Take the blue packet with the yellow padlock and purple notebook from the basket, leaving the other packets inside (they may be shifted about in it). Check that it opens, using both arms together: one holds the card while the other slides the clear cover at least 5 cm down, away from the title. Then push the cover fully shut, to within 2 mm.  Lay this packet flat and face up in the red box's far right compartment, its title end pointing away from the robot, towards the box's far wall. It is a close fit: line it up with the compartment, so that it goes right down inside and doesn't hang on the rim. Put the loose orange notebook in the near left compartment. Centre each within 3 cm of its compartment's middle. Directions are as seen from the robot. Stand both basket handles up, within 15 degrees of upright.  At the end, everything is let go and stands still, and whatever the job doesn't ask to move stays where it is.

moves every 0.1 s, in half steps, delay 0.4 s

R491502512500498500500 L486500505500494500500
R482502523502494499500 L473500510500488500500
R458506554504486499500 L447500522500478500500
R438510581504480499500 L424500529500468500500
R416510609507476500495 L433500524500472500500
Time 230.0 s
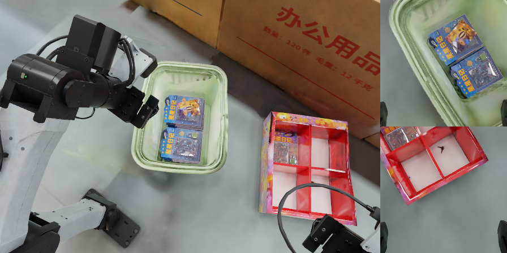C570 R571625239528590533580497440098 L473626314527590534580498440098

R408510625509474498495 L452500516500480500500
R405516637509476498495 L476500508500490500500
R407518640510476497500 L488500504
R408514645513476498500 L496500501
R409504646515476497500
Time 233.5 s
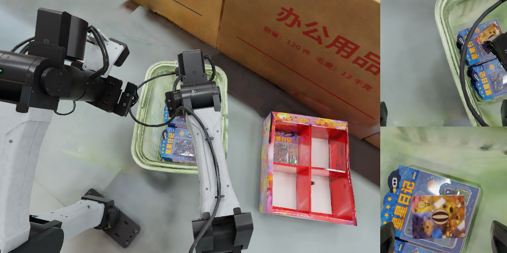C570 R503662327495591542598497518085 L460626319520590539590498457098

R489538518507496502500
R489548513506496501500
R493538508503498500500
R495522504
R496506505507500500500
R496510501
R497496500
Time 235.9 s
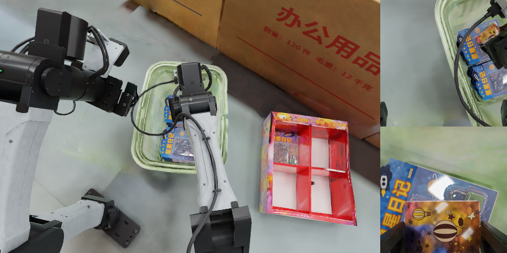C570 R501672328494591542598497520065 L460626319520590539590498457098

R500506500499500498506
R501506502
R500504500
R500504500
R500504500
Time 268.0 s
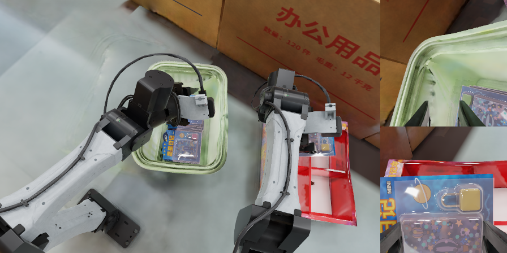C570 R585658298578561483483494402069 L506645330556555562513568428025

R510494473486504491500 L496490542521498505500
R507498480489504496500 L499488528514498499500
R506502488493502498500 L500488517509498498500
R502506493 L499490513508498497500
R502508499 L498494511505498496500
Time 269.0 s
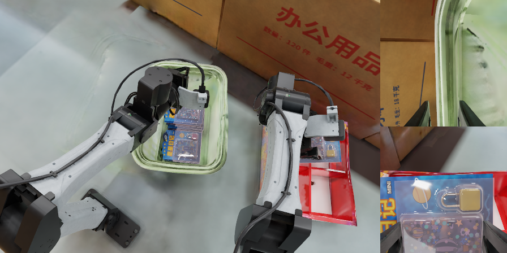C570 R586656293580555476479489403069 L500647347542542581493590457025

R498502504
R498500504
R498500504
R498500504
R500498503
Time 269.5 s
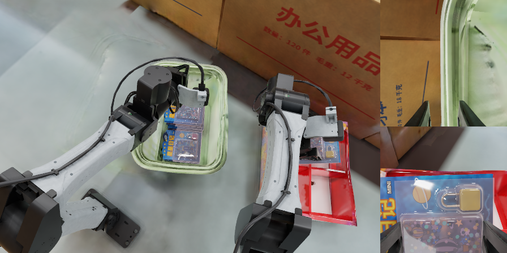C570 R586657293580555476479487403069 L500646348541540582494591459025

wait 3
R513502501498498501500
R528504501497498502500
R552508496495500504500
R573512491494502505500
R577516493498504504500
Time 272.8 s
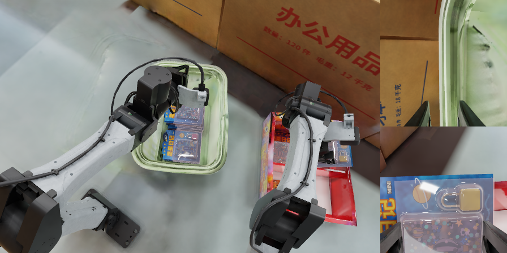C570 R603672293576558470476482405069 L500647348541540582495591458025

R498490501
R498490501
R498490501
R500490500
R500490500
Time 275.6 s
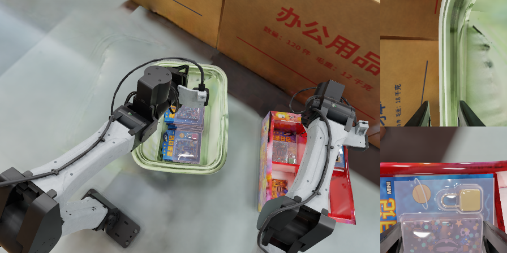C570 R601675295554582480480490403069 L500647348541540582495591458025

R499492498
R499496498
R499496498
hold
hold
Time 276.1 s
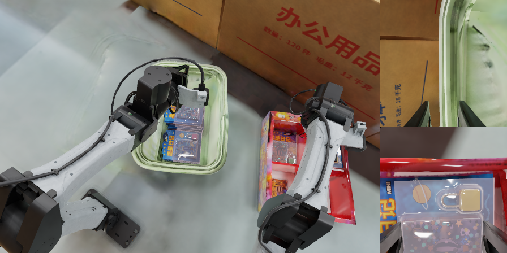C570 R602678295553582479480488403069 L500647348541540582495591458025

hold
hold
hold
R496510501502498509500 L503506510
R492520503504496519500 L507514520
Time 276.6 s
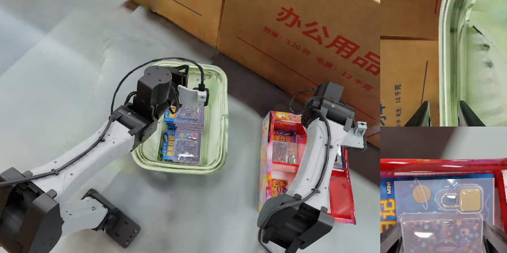C570 R602677295553582479480488403069 L500647348541540582495591458025

R494528502508496524500 L511518532
R497532502507498527500 L512508541503502498500
R498536501508498524500 L508490541509502496500
R498538504508498524500 L510470540512502493500
R497536502505498521500 L511458529514504492500
R498534504506500518500 L511456524514502492500
R500526503504500512500 L507456522514502492500
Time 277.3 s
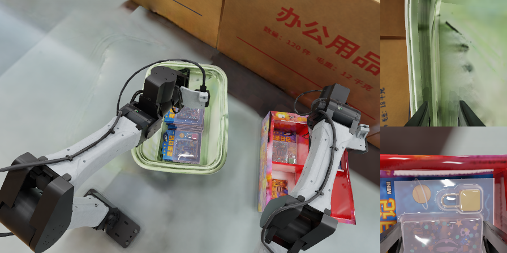C570 R602680295546587482481490402069 L500656350539546579492588453025

R498514501502500509500 L507456522514502495500
R498506501 L507456522514502495494
R497506502 L507456522514502495494
R496508498 L504460519514500495488
R497508500 L502468513511500494489
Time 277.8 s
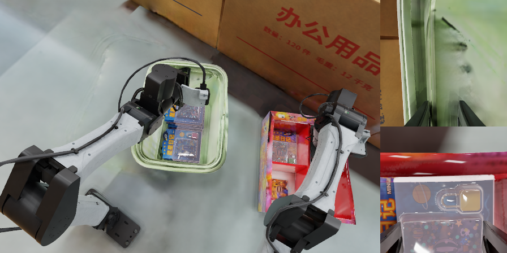C570 R603684295537591484481491402069 L501657352540546579492588453025

R497508500 L502480509508500497491
R497508500 L500492503502500499494
R499508498 L498498501500500500495
R499506498
R499506498 L498506497
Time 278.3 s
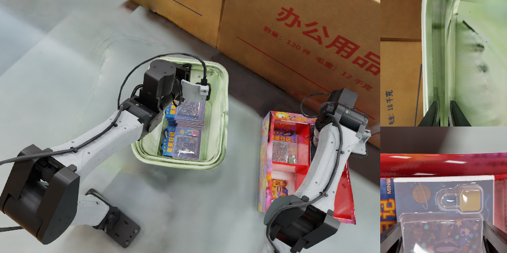C570 R603684295537592485481491402069 L502652354542542581493590457011

R499506498 L498506497
R500504500 L498506497
R501500502502500499514 L499506498
R502498503500500497506 L499506498
R501498502 L499506498
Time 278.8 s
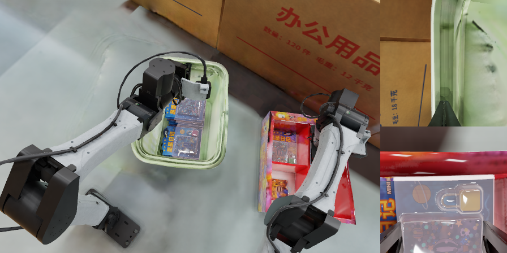C570 R602684295535592485482491402069 L502651355542540581494591459000

R500492500 L499506498
R500492500 L499506498
R500492500 L499504498
R500492500 L499504498
R502492499 L499504498
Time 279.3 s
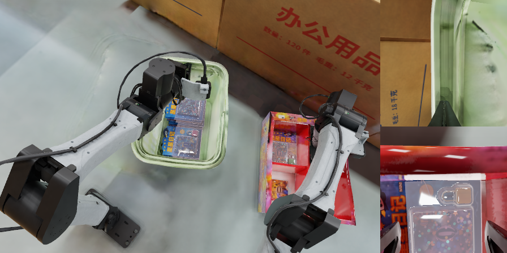C570 R602686295535592484482490402075 L502651355542540581494591459000

R503492500 L499504498
R503492500 L499504498
R503492500 L499504498
L499504498
R499504498 L500504497
R499504498
R499504498
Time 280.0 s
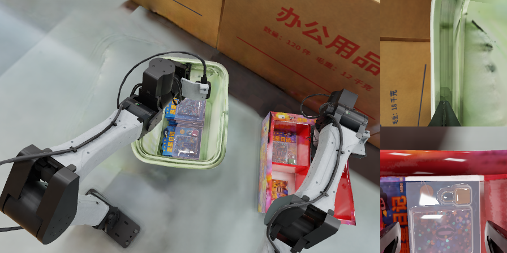C570 R603685295536592485482491402075 L502651355542540581494591458000

R499504498
R499504498
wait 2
R501494504
R502494503
R502494503
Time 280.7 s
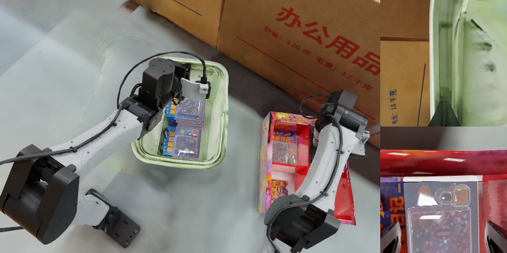C570 R602685294535592483482489402075 L502651355542540581494591458000

R509476506503500488500 L500498493
R513460508503502473500 L499496488
R512438509506500468500 L498492484
R505416514511498464500 L497488480
R496398515521496475500 L500480483504502499512
R491390514531494482500 L506476488506504498512
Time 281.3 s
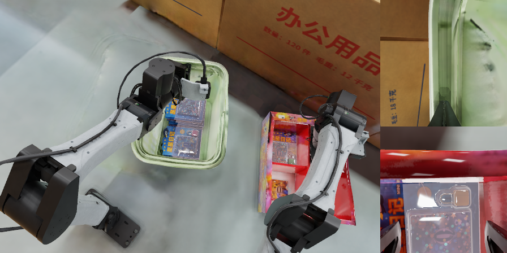C570 R603686294537591483481489402075 L502651355542541581494590458000

R486384498536494496500 L510476493506506498518
R480380483540492508500 L512476496508506497511
R483384477541492512500 L512480503508506497506
R490394470539494513500 L513482511508504497500
R498424477530498510515 L515484517508504497500
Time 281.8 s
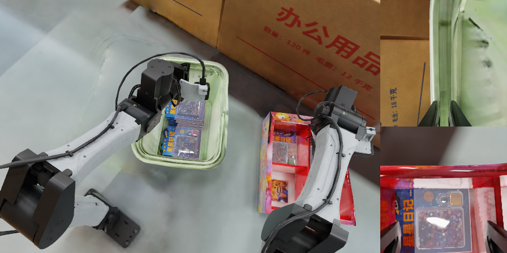C570 R602673293549586489482497402075 L501650354542541581494590458013

R498452487520498507515 L515488524508504497500
R496482501510496507508 L516490528506504498500
R492496506506494505500 L516488528508506497500
R492498509504494505500 L514484522508504497500
R492496509504496505500 L507486517506504498500
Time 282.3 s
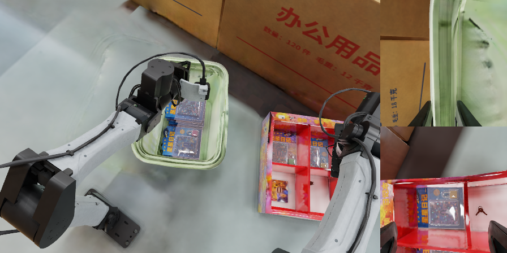C570 R601651286547588508482519403085 L501651354542541581494590458021

R493494508505496504500 L507488512506502498500
R495494506504496502500 L506488511
R496494508 L506488511504502499494
R498492507 L506488511504502499494
R500492503 L504488509504502499489
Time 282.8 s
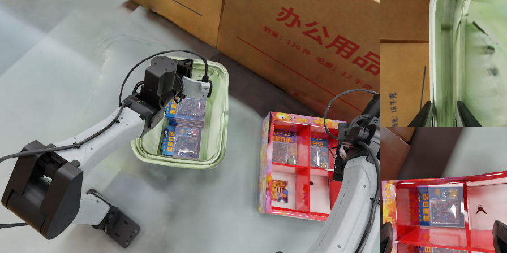C570 R601650285546588509482520404089 L503651356543540581493591458021

R500492503 L502488506503502498491
R501492502 L502492503503502498493
R501492502 L502494503503502498495
R501492502 L502494503502502499495
R501492502 L501494502502500499495
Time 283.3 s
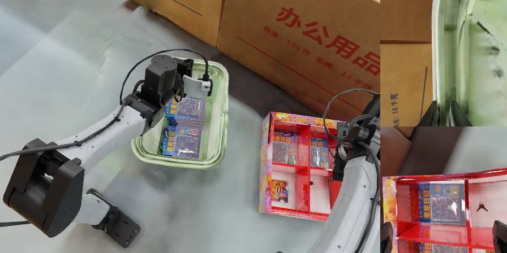C570 R600650286544589511483520403089 L503651357543540581493591459009

R501492502 L501494502502500499504
R501494502 L501494502
L500494500
L500494500
L500494500
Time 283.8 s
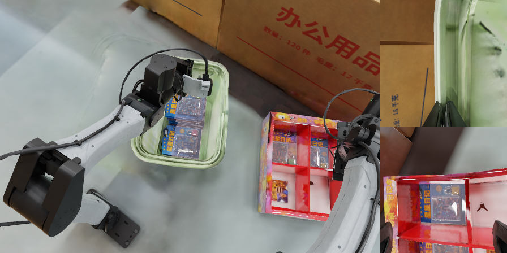C570 R600650286545589511483521404089 L504651358544539581493591459006

L500494500
L500494500
L500496500
L500496500
L500496500
L500496500
L500496500
L500496500
L496496498
L492496493500496500500
L488496484
L485496476500494500500
L486496471
L485498469
L488502474
L493508478
L495512479
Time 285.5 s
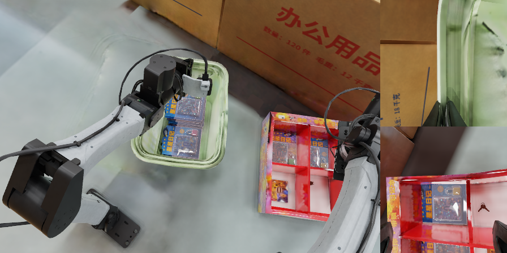C570 R600649286545589512483521404089 L503650357543538582494592460006

L497512480
L497512480
L497512480
L499514481
L502514486
L503516490
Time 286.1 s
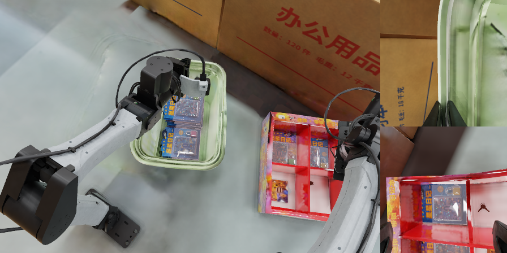C570 R600649286545588512483521404089 L501648356541537583496592462006

L502516493
L502516493
L501516494
L501516494
L502514496
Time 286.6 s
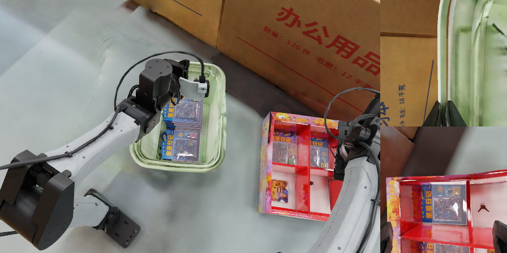C570 R600649286545588512483521404089 L500647355541536584496592462006

L502514496
L500514497
L500512497
L500510497
L499510498
L500508500
L500506500
L500504500
hold
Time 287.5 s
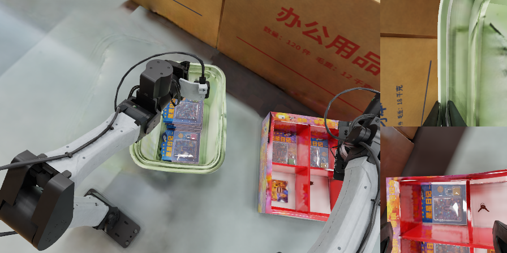C570 R600649286545588512483521404089 L501648354541538583496592461006

hold
hold
hold
hold
L498494501513502501509
L500484500523502498500
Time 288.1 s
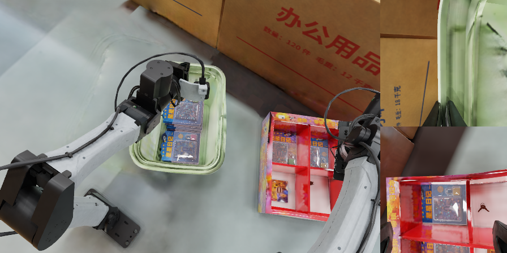C570 R600649286545588512483521404089 L501649354541538583495591460006

L499464498538502497500
L501430502551502492500
L501420502551500492500
L501414502548498492500
L501418504538496492500
L501424504530496490500
L501426512529496489519
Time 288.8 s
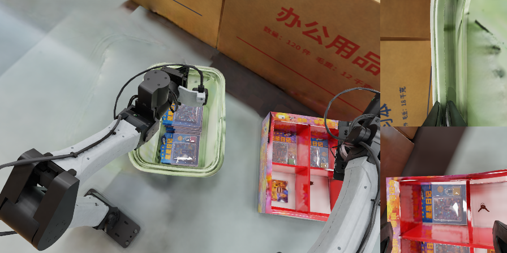C570 R600649286545588512483521404089 L500651352543531585493595469007

L501424519529496489519
L499408523537496486511
L497398527544496485500
L496382525551494485500
L495370524557494483500
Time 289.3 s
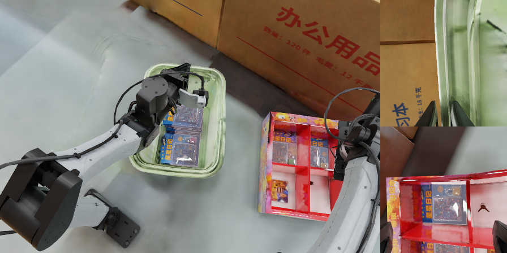C570 R600649286545588512483521404089 L501647352544521587492598480019

L492360503560494481500
L487356485562494479500
L482360466559494479500
L478368449555494480500
L473370433545494480500
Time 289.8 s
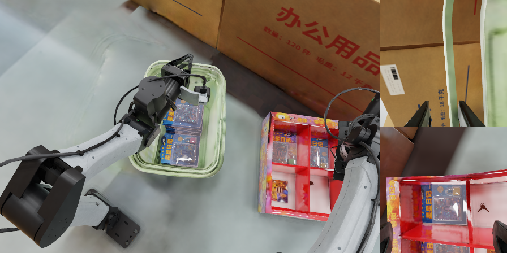C570 R600649286545588512483521404089 L503639353547506588493600497025

L469374424537492480500
L467390425527490480500
L467412435520490483500
L469438458512488486500
L471456474509488488500
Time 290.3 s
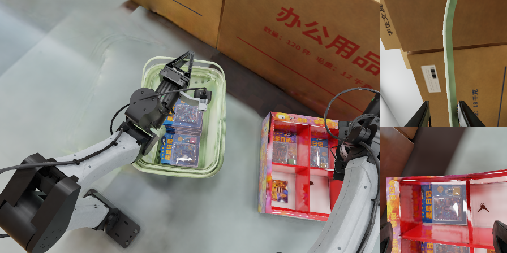C570 R600649286545588512483521404089 L503626345549486586495598519025

L474480495484486492540
L475496503461486494540
L477508509432486498540
L481514514413486497520
L480528510397486501511
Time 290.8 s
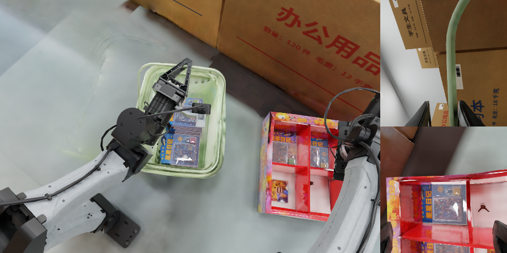C570 R600649286545588512483521404089 L502617333550479584498597526034

L479556498386486507500
L475572486379486512500
L472582479376486514500
L469572458392486512500
L468552439413488510500
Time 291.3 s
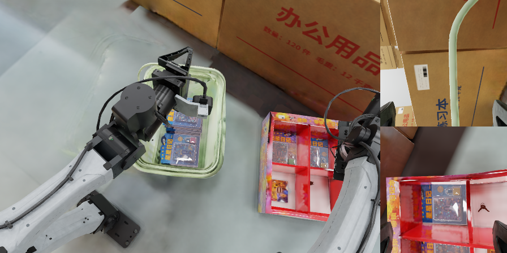C570 R600649286545588512483521404089 L502617334548517586494599484084

L469526421441490504500
L471502420466488500500
L476488423480488497500
L471490417483488500500
L472500431482490503500
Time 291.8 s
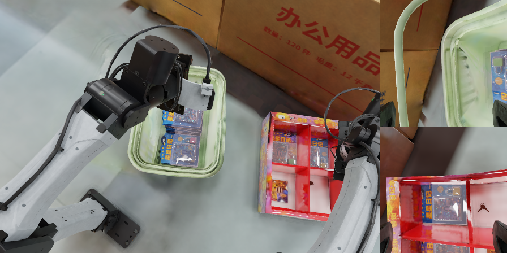C570 R600649286545588512483521404089 L500628329541570559485569429084

L474508452485488506500
L477508479491486504500
L484496495498488501500
L488488507503488498500
L487486509503488498500
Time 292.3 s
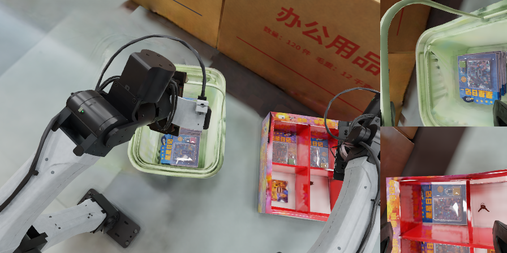C570 R600649286545588512483521404089 L498627315542576550486560421084

L487474502503488498500
L486464495503488498500
L486442481501492494500
L487426469501494492500
L490436450483504473495
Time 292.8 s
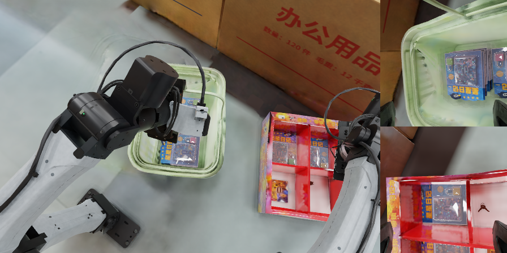C570 R600649286545588512483521404089 L497629312540579547485556418084

L493456436464514454495
L495480422446520443495
L497496405433528440495
L506524401423526450495
L514536411418522456495
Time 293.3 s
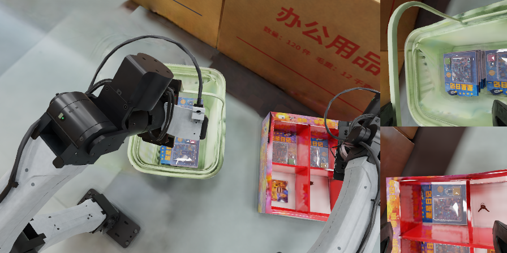C570 R600649286545588512483521404089 L496621307543579543488553416081

L516552424414516471495
L513566433410508482495
L511570447426506490495
L505570456442502493495
L504544472468500491495
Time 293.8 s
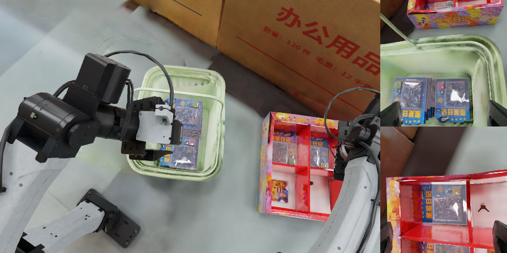C570 R600649286545588512483521404089 L493627292567574505492513401073

L505528486487500489495
L507506502499498488495
L507494510504498489495
L507486512507498490495
L506486511506498491495
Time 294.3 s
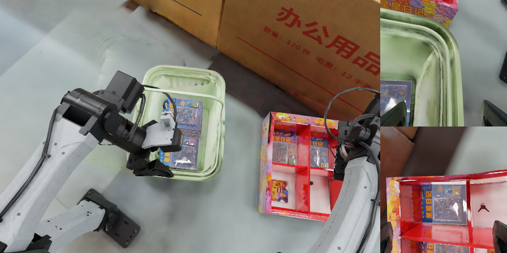C570 R600649286545588512483521404089 L493644280567569471490470405064

L506486511506498491495
L504486509506498491495
L504488509505498494495
L504490505505500496495
L502494503503500498495
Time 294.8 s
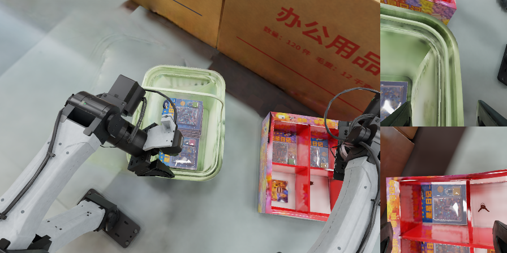C570 R600649286545588512483521404089 L493645280568567470489468406055

L502496503502500499495
L501496502502500499495
L500496503502500499495
L500496503502500499495
L498498501502500499495
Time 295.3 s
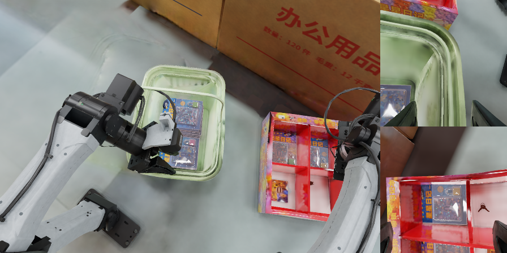C570 R600649286545588512483521404089 L494644281570566471489470405046

L500498500500500500495
L500498500500500500495
L500498500500500500495
L500500500500500500495
L499502498500500500495
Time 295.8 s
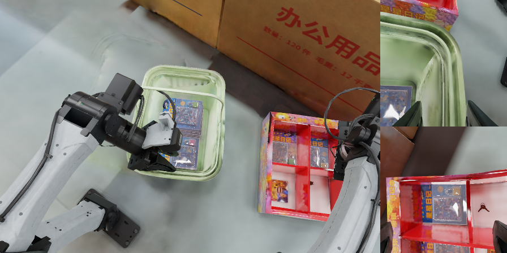C570 R600649286545588512483521404089 L494644281570565472489471405037

L499502498500500500495
L499502498500500500495
L499502498498500501495
L499502498498500501495
L500502500498500501495
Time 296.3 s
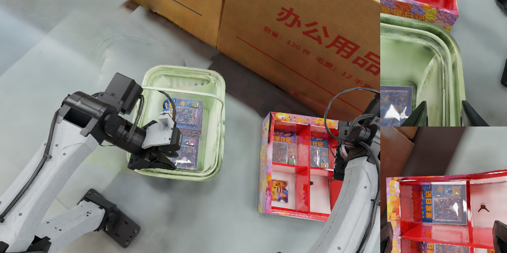C570 R600649286545588512483521404089 L494644281570565472489471405028

hold
hold
hold
hold
L498504497
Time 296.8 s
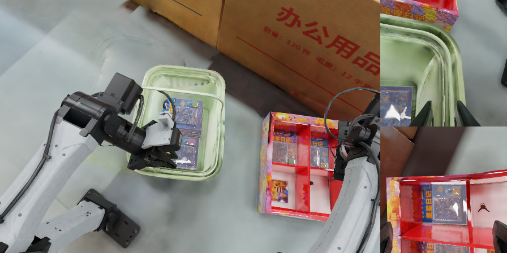C570 R600649286545588512483521404089 L494644281571565472489472405020

L498508494500502500500
L493516488
L491524482503502500500
L489530478
L490528483
L494530489
L496532495
L498528497502502499500
L499522498
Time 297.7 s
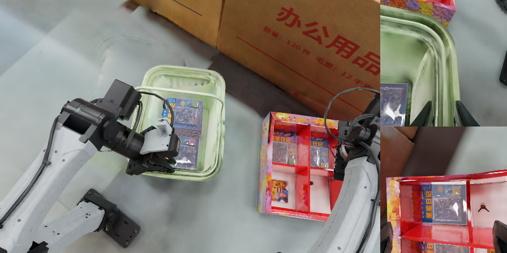C570 R600649286545588512483521404089 L492646278570565472488471405019

L499516498500502500500
L499510498
L499508498
L499508498
L499508498500500500494
